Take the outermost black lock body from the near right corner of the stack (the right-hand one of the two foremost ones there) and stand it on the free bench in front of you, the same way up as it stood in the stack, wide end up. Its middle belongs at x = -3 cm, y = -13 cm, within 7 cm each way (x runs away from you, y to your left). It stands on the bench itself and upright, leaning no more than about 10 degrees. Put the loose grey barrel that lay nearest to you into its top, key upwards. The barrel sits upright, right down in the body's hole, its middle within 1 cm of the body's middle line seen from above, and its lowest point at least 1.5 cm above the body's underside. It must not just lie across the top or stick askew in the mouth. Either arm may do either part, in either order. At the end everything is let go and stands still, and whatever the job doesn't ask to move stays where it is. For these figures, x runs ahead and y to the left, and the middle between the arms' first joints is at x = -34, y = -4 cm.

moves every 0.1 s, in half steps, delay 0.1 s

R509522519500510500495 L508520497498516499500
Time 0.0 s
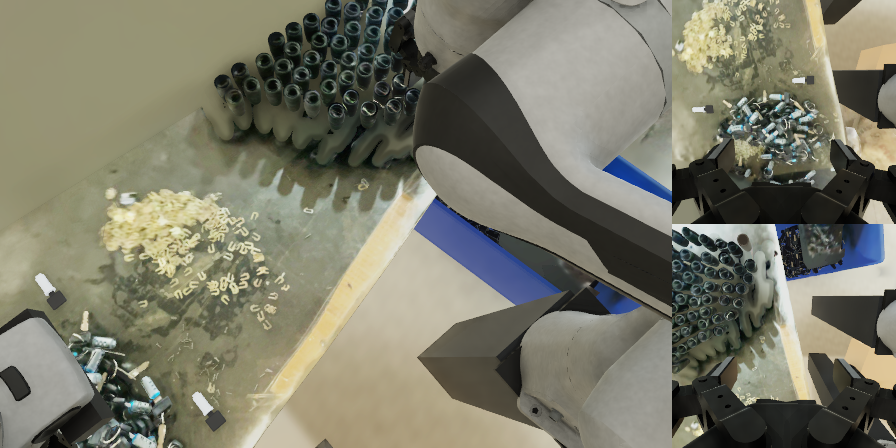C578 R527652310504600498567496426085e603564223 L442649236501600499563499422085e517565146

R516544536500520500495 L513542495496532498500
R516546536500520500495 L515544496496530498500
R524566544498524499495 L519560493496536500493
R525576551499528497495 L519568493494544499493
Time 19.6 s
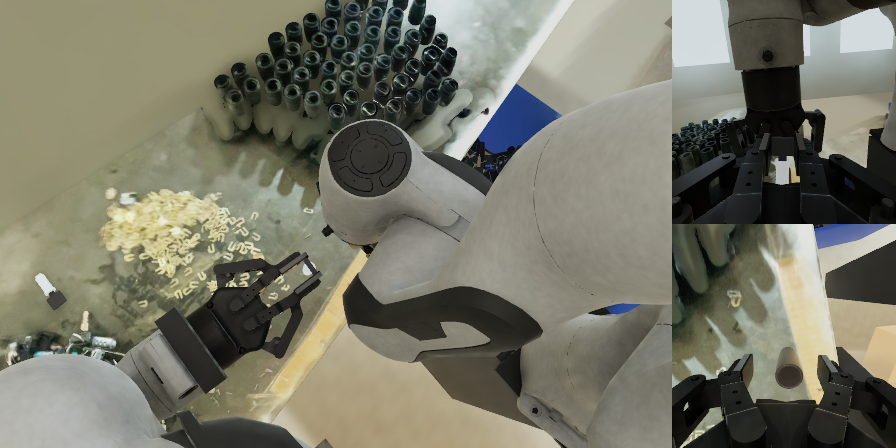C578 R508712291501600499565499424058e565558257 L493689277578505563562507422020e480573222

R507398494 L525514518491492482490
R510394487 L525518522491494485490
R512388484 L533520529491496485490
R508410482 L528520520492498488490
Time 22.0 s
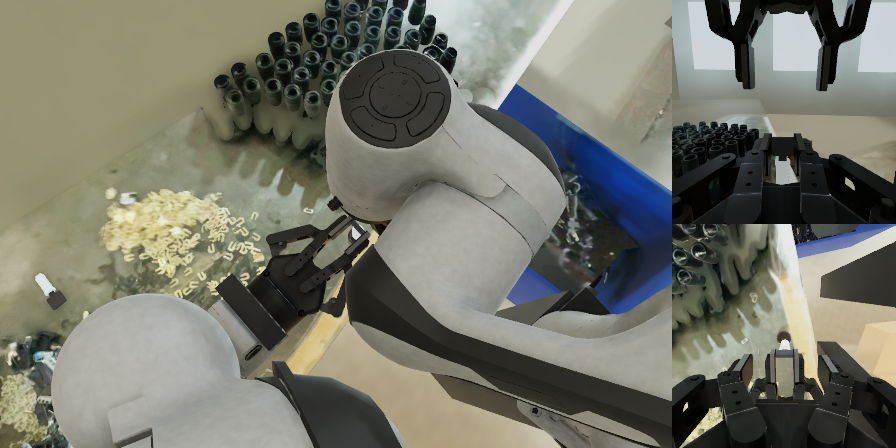C578 R509679290500600500566500425058e596560232 L507693289573498568568498427020e485579229

R494502504 L503510503
R494502504
R494502504
R494502504 L496494498
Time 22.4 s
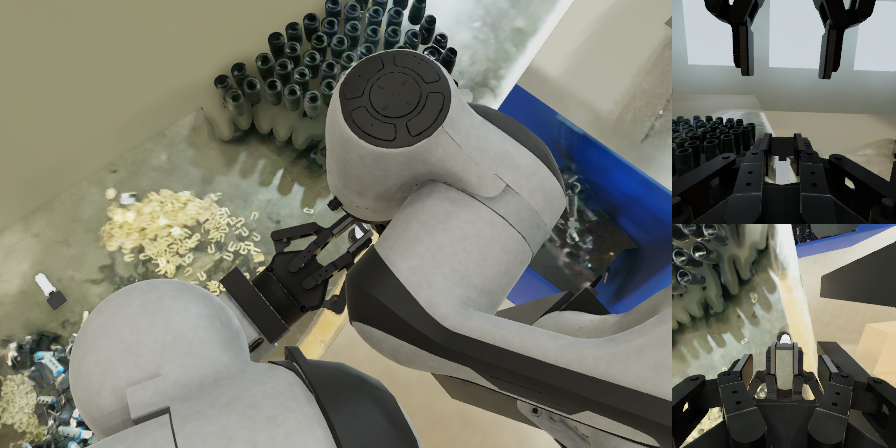C578 R509679290500600500566500425058e596560232 L508696290575499566566497425020e486580231

R494502504 L496494498
R494502504 L496494498
R494502504 L498494499
R495502502 L499494497
R497504503 L501494498
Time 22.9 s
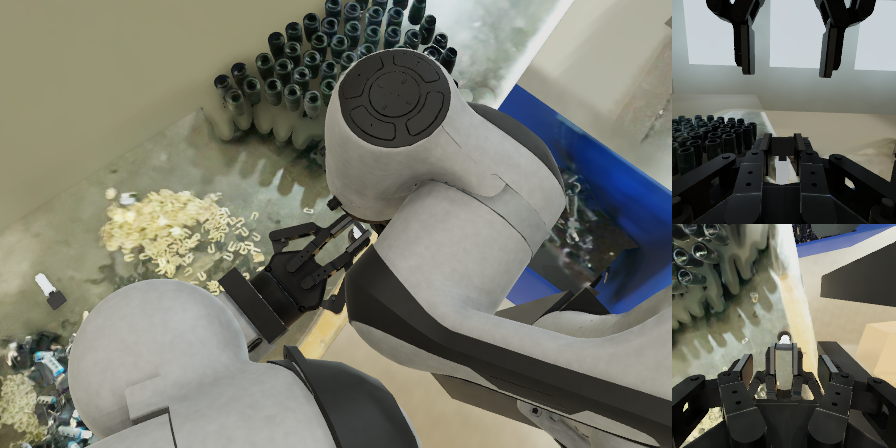C578 R509679291500600500566500425058e596560232 L507696290574500567567497426020e486580231

R497504501 L501494498
L501494498
L501494498
L501494498
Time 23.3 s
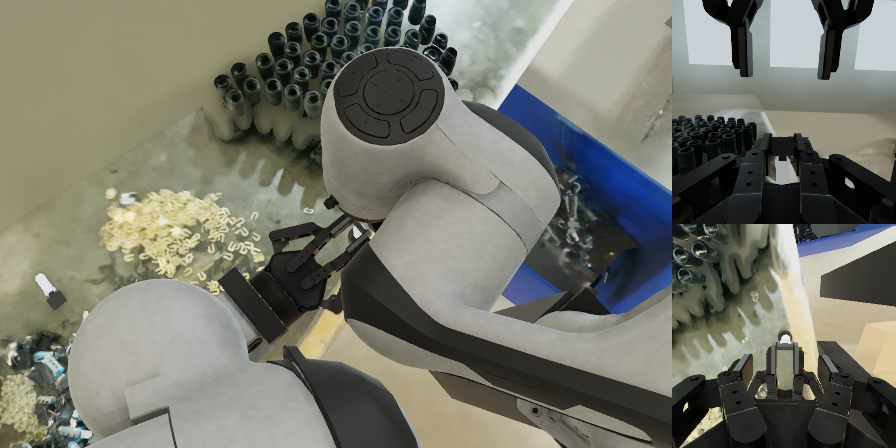C578 R509680291500600500566500425058e595560233 L507696290574500567567497426020e486580231

L501494498
L501494498
L501494498
L498496499
L494500499
L495504497
L495508497
L496510498
L496512498
L496512498
L496512498
L496512498
L496512498
L496512498
L496512498
L498512499
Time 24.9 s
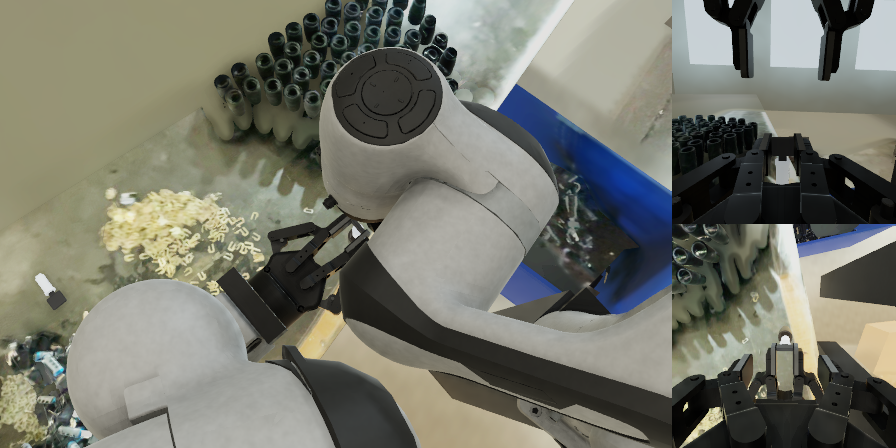C578 R509680291500600500566500424058e595559233 L507696290574500567567497426020e486581231

L500510500
L501506503
L502502505
L501500507
